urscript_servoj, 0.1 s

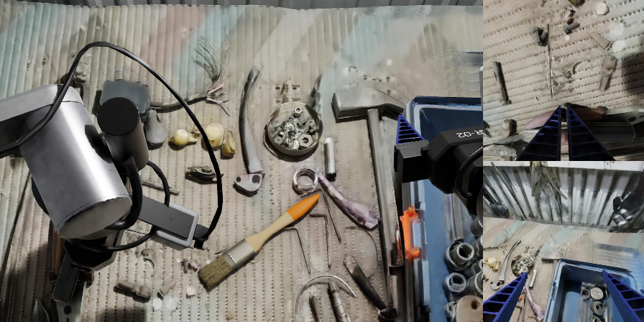R joints -11 -7 -7 -139 -15 88 -93, 437 -217 192, 81 13 -57, 16 -99 -1, 103. L joints -60 49 -65 -98 64 80 133, 357 166 21, 0 0 -100, -96 27 0, 10. Camera 140 9 831, 36 -1 -93, -2 -100 0
servoj([-0.1870, -0.1170, -0.1284, -2.4319, -0.2570, 1.5302, -1.6309]) # right
rq_move(0) # right
servoj([-1.0527, 0.8632, -1.1373, -1.7111, 1.1220, 1.4038, 2.3165]) # left
rq_move(231) # left

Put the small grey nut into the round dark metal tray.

servoj([-1.0904, 0.8743, -1.0808, -1.7530, 1.1605, 1.4456, 2.2034]) # left
rq_move(255) # left
